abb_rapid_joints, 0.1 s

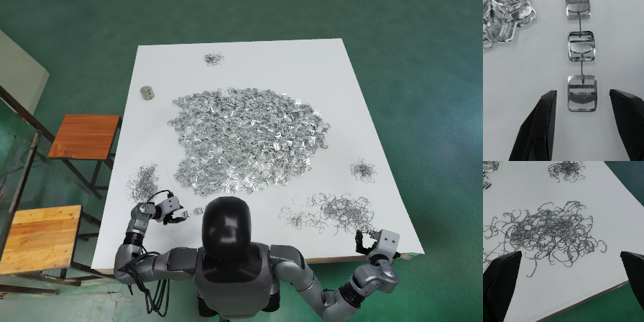R joints 26 -37 -90 -21 19 70 70, 81 -442 167, 78 -25 -58, -34 -94 -4, 82. L joints -1 72 4 -5 -26 9 -70, 216 206 28, 18 -67 -72, -96 -28 2, 43. Camera -121 -19 1038, 49 -1 -87, -2 -100 0
T_ROB_R: MoveAbsJ [26.1,-36.8,-89.6,-21.3,19.0,70.3,70.3], vmax, fine, tool0;
T_ROB_R: g_MoveTo 81.8;
T_ROB_L: MoveAbsJ [-1.1,71.5,3.8,-4.7,-26.5,9.3,-69.6], vmax, fine, tool0;
T_ROB_L: g_MoveTo 42.6;

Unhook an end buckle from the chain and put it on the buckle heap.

T_ROB_L: MoveAbsJ [-2.2,69.7,1.5,-2.8,-24.8,7.5,-69.1], vmax, fine, tool0;
T_ROB_L: g_MoveTo 42.8;
